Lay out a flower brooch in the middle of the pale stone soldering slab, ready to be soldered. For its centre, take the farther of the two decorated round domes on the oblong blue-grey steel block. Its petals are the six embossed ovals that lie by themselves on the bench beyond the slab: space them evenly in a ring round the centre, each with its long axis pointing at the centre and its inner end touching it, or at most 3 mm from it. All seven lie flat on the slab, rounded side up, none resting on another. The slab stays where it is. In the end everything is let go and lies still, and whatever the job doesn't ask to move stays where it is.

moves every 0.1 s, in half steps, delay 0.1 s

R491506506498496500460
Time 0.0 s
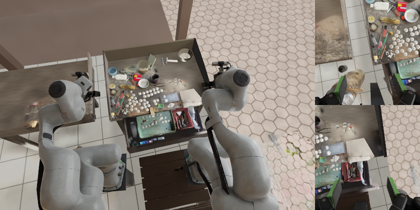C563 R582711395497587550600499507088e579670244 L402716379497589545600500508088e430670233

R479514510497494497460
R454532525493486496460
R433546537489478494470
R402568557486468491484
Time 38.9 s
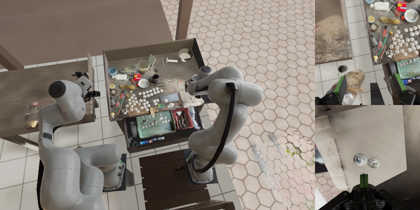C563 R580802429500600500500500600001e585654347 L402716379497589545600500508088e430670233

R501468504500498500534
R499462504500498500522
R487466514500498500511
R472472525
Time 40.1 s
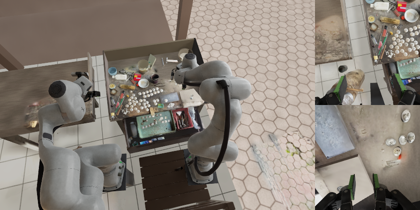C563 R550792449499600500511500599036e576659354 L402716379497589545600500508088e430670233

R397536638498512498500
R409536628501512496500
R439544606501508496500
R464550584501506496500
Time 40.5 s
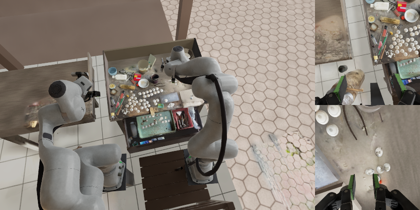C563 R532792465498600499517501599036e570670366 L402716379497589545600500508088e430670233

R489564561501504496500
R507572544
R516570532
R515564528
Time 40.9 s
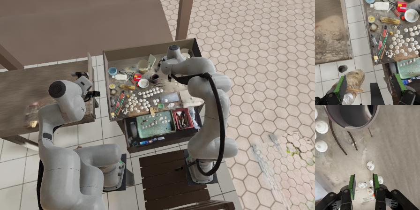C563 R527798470498600499519502598036e567677372 L402716379497589545600500508088e430670233

R513548527
R510536529505500495500
R510528529505500495500
R509524526505500497500
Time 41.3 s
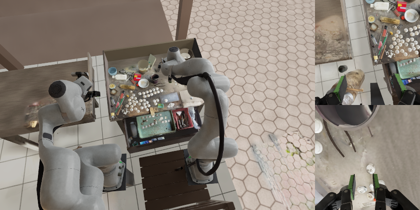C563 R528802470499600498519503598036e567680374 L402716379497589545600500508088e430670233

R511524525
R511526525
R510524522
R505520515
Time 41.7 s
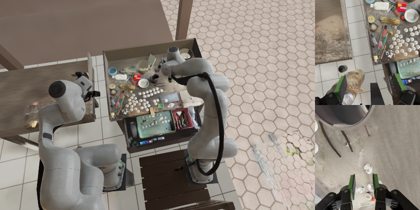C563 R528803472500600499519501598036e567681374 L402716379497589545600500508088e430670233

R502510511
R501500504
R502494500
R501492496
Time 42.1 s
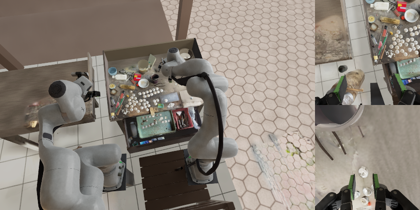C563 R529806474500600500520500598036e567684376 L402716379497589545600500508088e430670233

R499494494
R498494491
R498494491
R500496492
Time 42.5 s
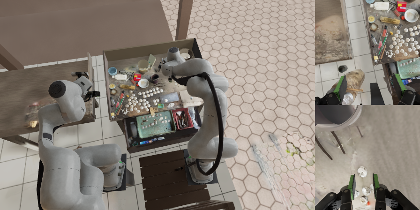C563 R529806475500600500520500598036e567684376 L402716379497589545600500508088e430670233

R502496492
R504496493
R504496493
R504506493500496498500e500498498
R502520492500486498500e499506504
R499526494500484500500e501512506
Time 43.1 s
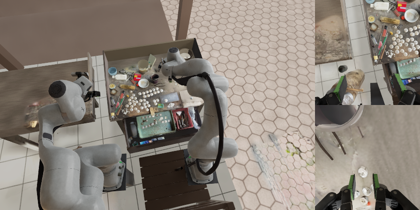C563 R529806474500600500519500598036e567684376 L402716379497589545600500508088e430670233

R496522499500486500500e501512506
R497516503500490502500
R496512507502492502500
R496512509502492502500
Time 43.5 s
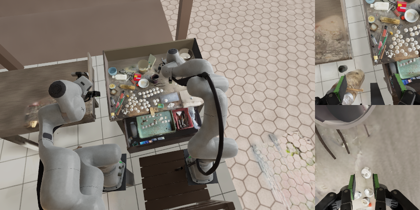C563 R529807473502600499515500599036e567684376 L402716379497589545600500508088e430670233

R496512509502494502500
R496512509501494504500
R496512507
R496512507
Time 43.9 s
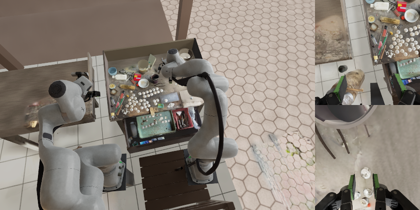C563 R529808473501600500513500599036e567684376 L402716379497589545600500508088e430670233

R497508505
R495502505
R495498505
R495498503
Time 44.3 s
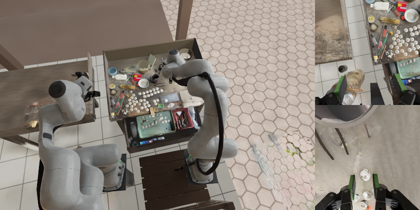C563 R529809473500600500512500599036e568685377 L402716379497589545600500508088e430670233

R497500503
hold
hold
hold
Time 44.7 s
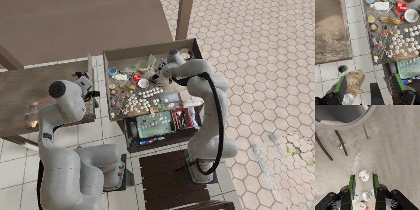C563 R529809474500600501512499599036e568685377 L402716379497589545600500508088e430670233

hold
hold
hold
R498500498498500500464
R498500498498500500464
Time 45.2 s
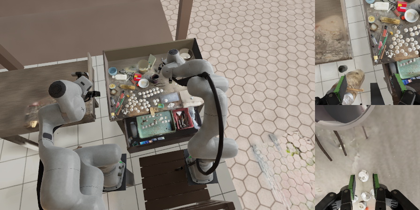C563 R529809474500600501512499599036e568686377 L402716379497589545600500508088e430670233

R500500498498500500466
R501502496498500500480
R501502496498500500481
R500502498500500498481
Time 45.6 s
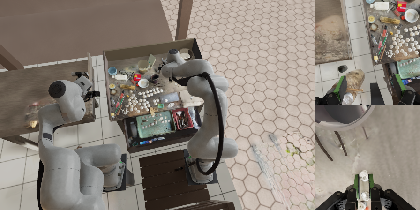C563 R529809474500600500512500599020e568686377 L402716379497589545600500508088e430670233

R500476498
R500450498
R502432498
R503416497
R516424483
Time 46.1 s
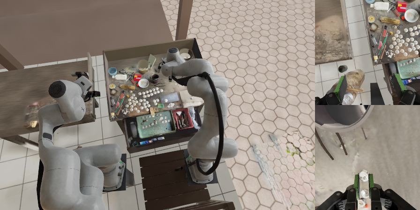C563 R528805475500600500512500599020e568685376 L402716379497589545600500508088e430670233

R529436469
R562458440500496500490
R590474411498494500490
R621480385500492500490
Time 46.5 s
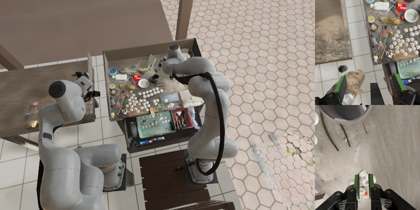C563 R531799473500600499511501599020e570679373 L402716379497589545600500508088e430670233

R636478367502492500490
R641476354504492501490
R641472348504492499490
R639472346504492499490
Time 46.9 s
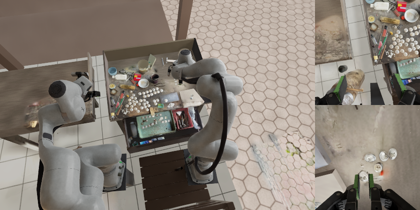C563 R551800459499600498507502600020e578669365 L402716379497589545600500508088e430670233

R635472345504492499490
R622474358504492499490
R609474370505492497490
R579480398505494497490
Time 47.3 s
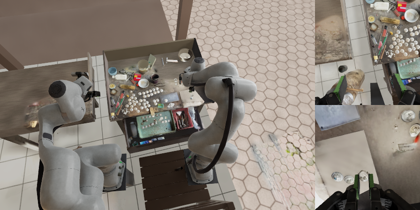C563 R571799441499600498502502600020e584659354 L402716379497589545600500508088e430670233

R556484420505496497490
R528492447507498497490
R513500466506500499490
R505506477
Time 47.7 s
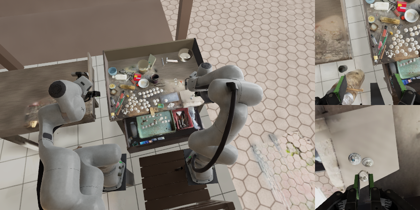C563 R579800432499600498500502600020e585655348 L402716379497589545600500508088e430670233

R506510481
R507512485
R509512488
R510510490
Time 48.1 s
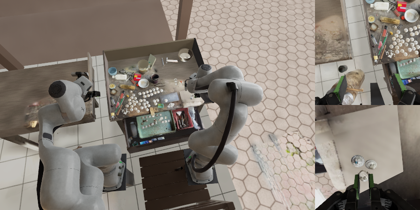C563 R579801430499600498500502600020e585655348 L402716379497589545600500508088e430670233

R510508492
R510504492
R510502492
R510500492
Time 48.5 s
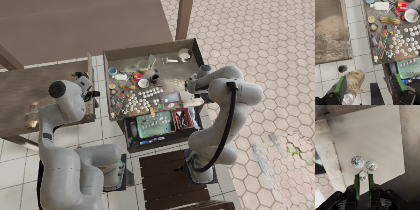C563 R579802430498600498500502600020e586655348 L402716379497589545600500508088e430670233

R510500492
R510500492
R510498492
R507496495
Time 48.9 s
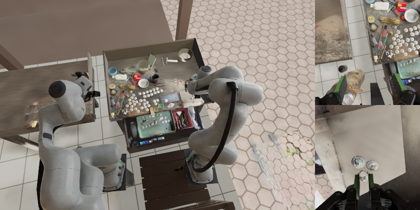C563 R579803430498600500500500600020e586655348 L402716379497589545600500508088e430670233

R505494497
R502492498
R502492498
R500492498
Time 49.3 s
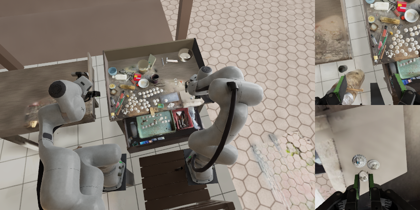C563 R580803429499600500499500600020e586655348 L402716379497589545600500508088e430670233

R500492498
R501494496
R499496496
hold
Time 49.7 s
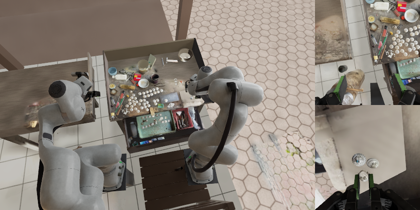C563 R580802429500600501500499600020e586655347 L402716379497589545600500508088e430670233

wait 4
R496504501e499502504
R492510500498498500490e500504508
R490512500e500506510
R490512500e500506510
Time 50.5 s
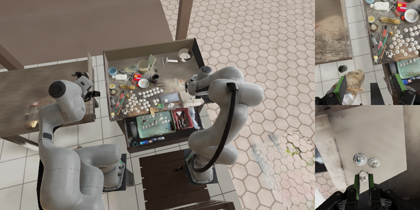C563 R580802429500600500500500600020e585655347 L402716379497589545600500508088e430670233

R491510502
R493510503
R493510503
R493510503
R495510503
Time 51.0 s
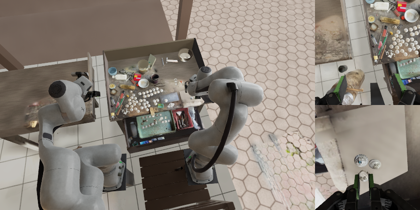C563 R579802429500600500499500600020e585655347 L402716379497589545600500508088e430670233

R497510503
R501508504
R503506505
R505504507
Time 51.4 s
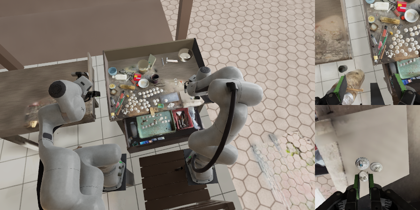C563 R578803428500600499499501600020e585655348 L402716379497589545600500508088e430670233

R504500509
R500500508
R499500504
hold
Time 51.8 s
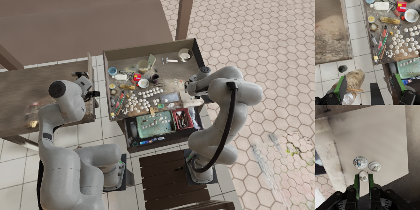C563 R579804429500600500499500600020e585655348 L402716379497589545600500508088e430670233

hold
hold
hold
R502498500500500500517
R500498500500500500517
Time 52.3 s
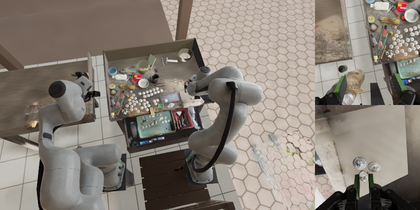C563 R579804429500600500499500600020e585655348 L402716379497589545600500508088e430670233

R500498500500500500517
R500498500500500500509
R506484499
R510468500
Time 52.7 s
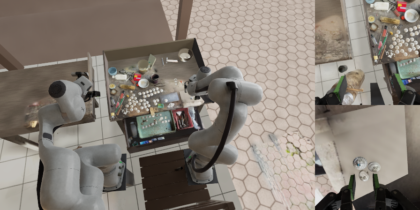C563 R579804429500600500499500600036e585655348 L402716379497589545600500508088e430670233

R515458499
R519450496
R505450503502502500500
R489456512502506502500
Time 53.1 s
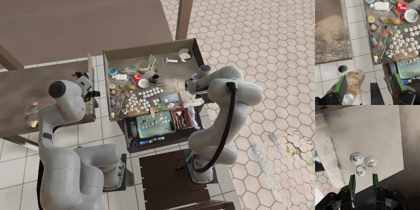C563 R580802431501600500500500600036e585655348 L402716379497589545600500508088e430670233

R457466538499514504500
R433476564499524504500
R406484595499534504500
R390496616499540506500
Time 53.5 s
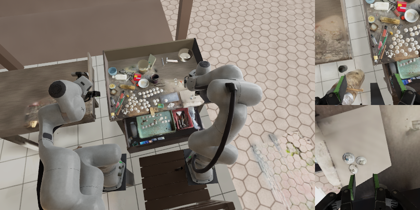C563 R577796437503600501507499600036e583655348 L402716379497589545600500508088e430670233

R385508629499542506500
R391516636497544505500
R408518628497540505500
R418518618497536503500
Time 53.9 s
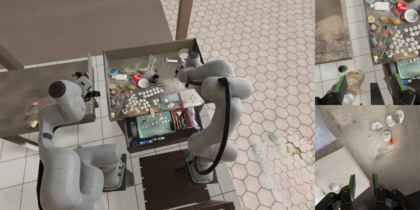C563 R560794454502600501528499596036e579662358 L402716379497589545600500508088e430670233

R440524591497528503500
R455528568499520504500
R475540542499512504500
R487548524499508504500
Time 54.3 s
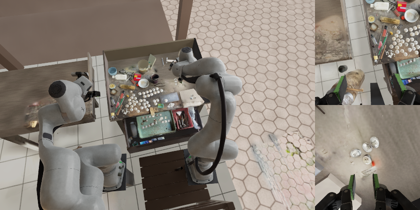C563 R551797467501600501540499592036e576671367 L402716379497589545600500508088e430670233

R496544511
R496538509
R494524511
R492510510
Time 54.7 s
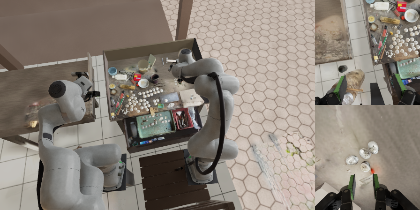C563 R551804468501600499542501591036e575675371 L402716379497589545600500508088e430670233

R492502510
R492498510
R494498509
R494500507
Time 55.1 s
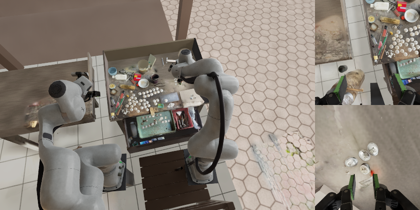C563 R550805468500600499542501591036e575676371 L402716379497589545600500508088e430670233

R495500505
R495502503
R498502502
hold
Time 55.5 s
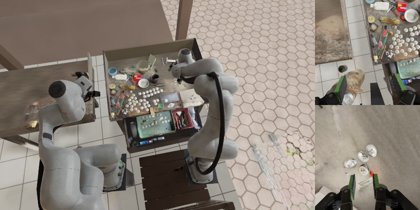C563 R550805469500600500543500590036e575676371 L402716379497589545600500508088e430670233

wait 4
R500508500e499506504
R500522500e498514510
R498530500e498516512
R498526500e498516510
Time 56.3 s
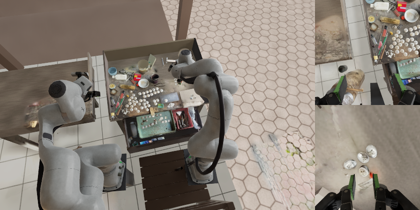C563 R550806469500600500543500590036e575676372 L402716379497589545600500508088e430670233

R498516502
R500504502
hold
hold
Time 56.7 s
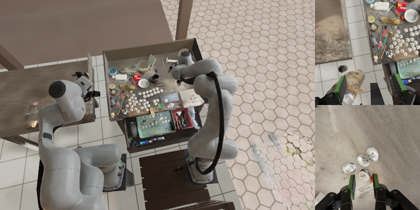C563 R549809469499600500543500590036e575678373 L402716379497589545600500508088e430670233

hold
hold
R500500500498500498464
R500502500498500498464
R500502500498500498466
